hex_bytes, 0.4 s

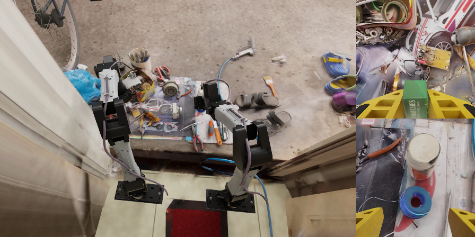R 147 820 573, -7 74 67, 100 1 9, 61. L -245 798 577, 10 98 19, 65 8 -76, 18. Camera 924, 1 87 50, 100 -2 0

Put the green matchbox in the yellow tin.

79A7DA92977283C8A3499A6D6AC86581B9987B0FFF
